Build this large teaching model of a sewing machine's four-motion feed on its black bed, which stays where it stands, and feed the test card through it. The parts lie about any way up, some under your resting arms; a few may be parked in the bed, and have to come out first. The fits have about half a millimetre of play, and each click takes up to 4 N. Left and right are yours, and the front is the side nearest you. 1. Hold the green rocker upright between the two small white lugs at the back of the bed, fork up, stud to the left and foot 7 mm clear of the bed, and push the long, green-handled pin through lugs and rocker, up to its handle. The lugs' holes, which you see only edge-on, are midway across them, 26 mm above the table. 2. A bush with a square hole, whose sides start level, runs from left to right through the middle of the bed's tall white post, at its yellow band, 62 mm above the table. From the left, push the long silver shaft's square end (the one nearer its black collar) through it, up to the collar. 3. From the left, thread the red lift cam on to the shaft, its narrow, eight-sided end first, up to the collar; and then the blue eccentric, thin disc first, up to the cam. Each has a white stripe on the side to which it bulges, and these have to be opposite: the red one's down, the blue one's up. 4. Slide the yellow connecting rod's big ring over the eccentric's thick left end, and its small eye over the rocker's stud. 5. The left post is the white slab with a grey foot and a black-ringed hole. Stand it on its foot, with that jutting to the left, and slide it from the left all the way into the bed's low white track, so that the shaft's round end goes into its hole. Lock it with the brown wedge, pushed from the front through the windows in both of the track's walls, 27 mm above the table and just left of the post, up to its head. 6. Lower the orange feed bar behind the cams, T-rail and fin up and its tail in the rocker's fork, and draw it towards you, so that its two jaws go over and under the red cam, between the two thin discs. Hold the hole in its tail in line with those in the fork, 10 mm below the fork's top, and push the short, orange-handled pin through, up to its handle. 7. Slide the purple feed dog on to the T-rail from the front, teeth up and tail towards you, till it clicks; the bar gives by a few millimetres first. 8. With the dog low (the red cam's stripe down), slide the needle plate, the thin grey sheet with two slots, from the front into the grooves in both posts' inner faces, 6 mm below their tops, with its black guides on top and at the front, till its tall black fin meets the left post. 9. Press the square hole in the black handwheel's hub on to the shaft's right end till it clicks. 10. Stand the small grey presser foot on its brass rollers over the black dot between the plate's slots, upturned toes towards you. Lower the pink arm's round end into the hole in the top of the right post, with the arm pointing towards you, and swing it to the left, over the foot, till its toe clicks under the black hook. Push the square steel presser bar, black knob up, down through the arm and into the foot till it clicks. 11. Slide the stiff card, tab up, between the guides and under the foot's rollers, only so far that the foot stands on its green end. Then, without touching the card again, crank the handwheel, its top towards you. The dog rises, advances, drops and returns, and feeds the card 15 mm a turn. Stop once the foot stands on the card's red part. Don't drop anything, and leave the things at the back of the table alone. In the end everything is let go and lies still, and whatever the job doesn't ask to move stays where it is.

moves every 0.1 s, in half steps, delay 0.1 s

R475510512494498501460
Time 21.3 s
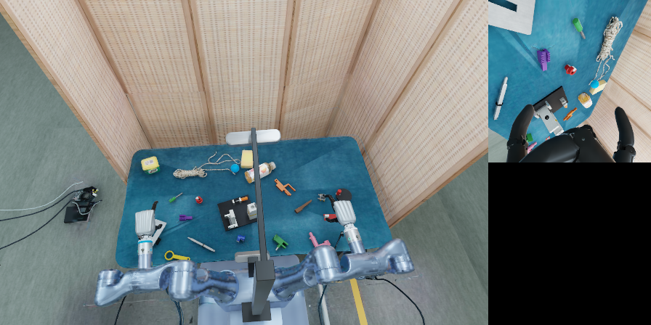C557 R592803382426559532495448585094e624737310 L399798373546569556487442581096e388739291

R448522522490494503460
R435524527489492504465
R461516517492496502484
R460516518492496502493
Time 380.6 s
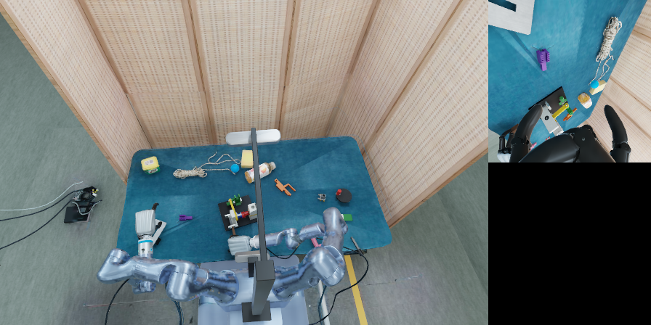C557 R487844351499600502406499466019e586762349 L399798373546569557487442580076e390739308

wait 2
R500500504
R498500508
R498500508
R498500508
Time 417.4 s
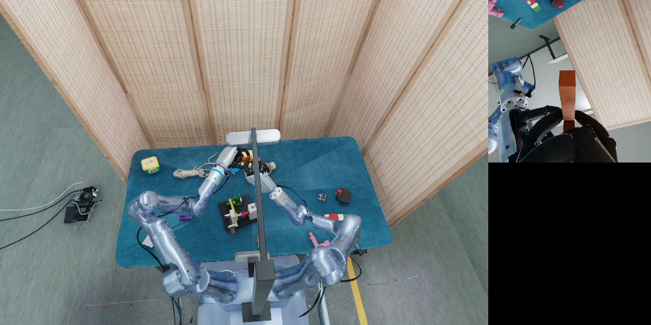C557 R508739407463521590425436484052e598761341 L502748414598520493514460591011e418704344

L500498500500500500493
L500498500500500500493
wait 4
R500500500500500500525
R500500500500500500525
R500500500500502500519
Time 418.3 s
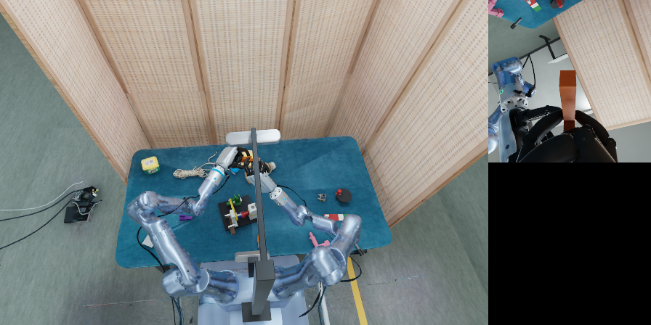C557 R508739407463521590425436484062e598761341 L502748414598520493514461591011e418704344

R500500500500502500505
hold
hold
hold
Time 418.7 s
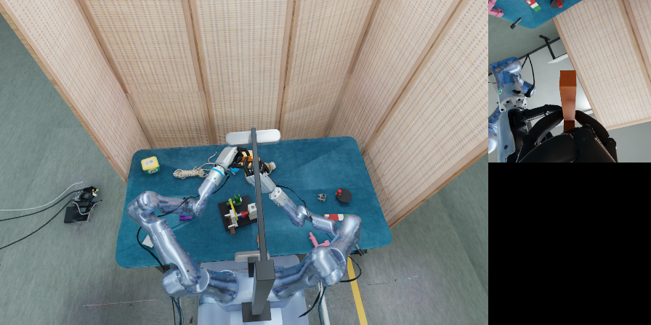C557 R508739407464521591424436484064e599762340 L502748414598520493514461591011e418704344

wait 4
R509494479
R516490459
R530494447
R540500444
R531500462
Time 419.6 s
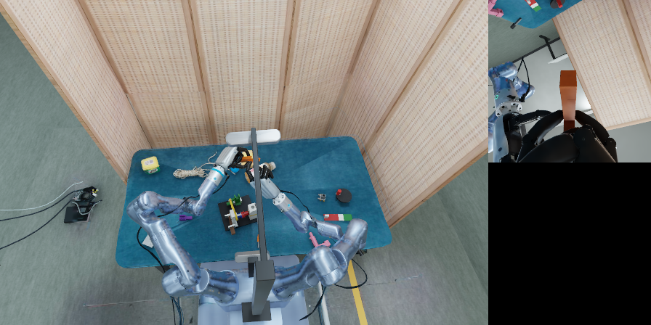C557 R512737398464521591425436485064e604761335 L502748414598520493514461591011e418704344

R540510478
R556520481
R557520482
R557522482
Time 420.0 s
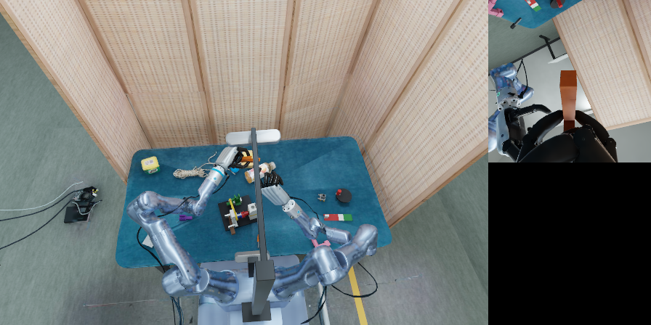C557 R521739393463521591425436485064e610758329 L502748414598520493514461591011e418704344

R557522480
R556520481
R533510489
R526510493
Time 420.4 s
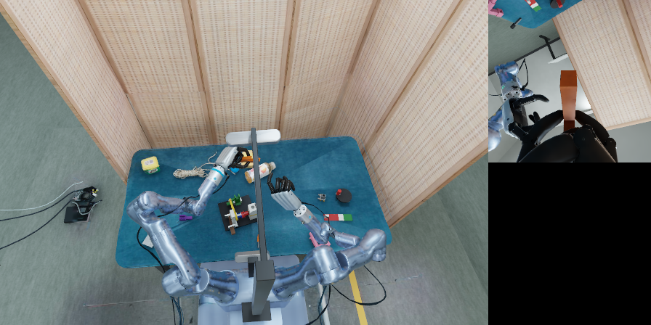C557 R532743390464521591425436485064e615754323 L502748414598520493514461591011e418704344

R526510490
R526512490
R522508490
R517508493
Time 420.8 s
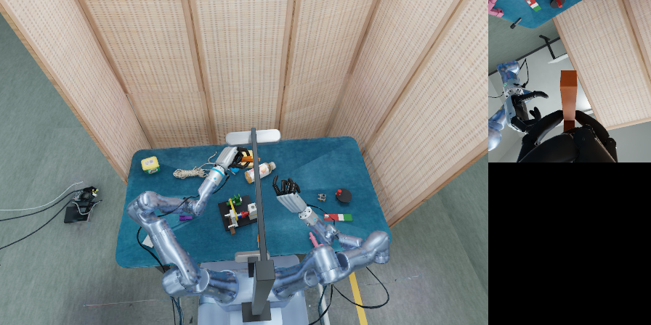C557 R537744388464521591425436485064e617753321 L502748414598520493514461591011e418704344

R515506494
R513506495
R513506495
R513508495
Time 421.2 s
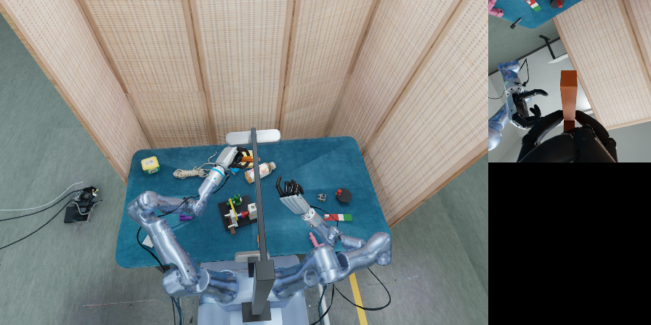C557 R540745387464521591425436485064e617752320 L502747414598520493514461591011e418704344

R511506496
R505504497
hold
hold
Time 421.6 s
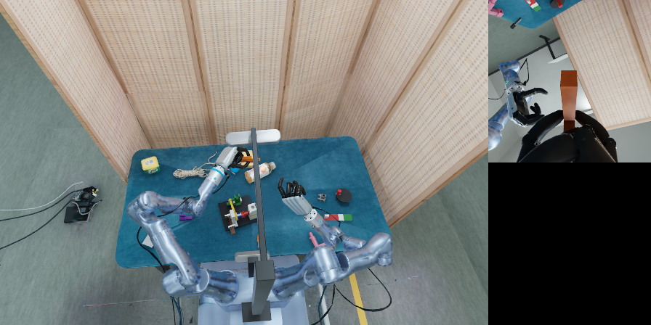C557 R542746387464521591425436485064e618752319 L502747414598520493514461591011e418706345

hold
R494510501491494505463 L498522480503500494493
R488516502482490512463 L496544459508498486493
R488514502483490514483 L496554456506498485493
R488514502483490514500 L496548456507500484493
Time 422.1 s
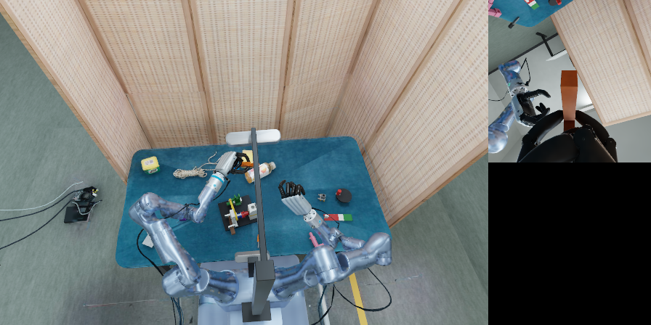C557 R540748387459526587429431486030e617752319 L501753409599514495511456589011e417713346

R487516505479490516500 L494548453509500483493
R489514504483492514500 L496548459507498487493
R488516502483490514500 L497546458508498486493
R486518503479488516500 L494550453511498483493
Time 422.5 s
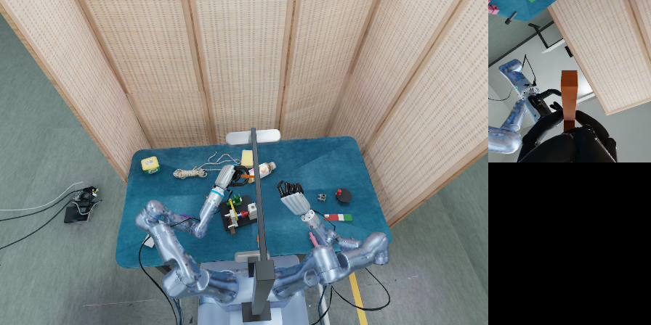C557 R538751387450532580437423491030e616754320 L501761400600504496506450586011e416731347

R489514504483492514500 L496550456507500484493
R488514502483492514500 L497546458507500484493
R485518502479490516500 L495548455509498483493
R488514502483490514500 L496548456507498487493
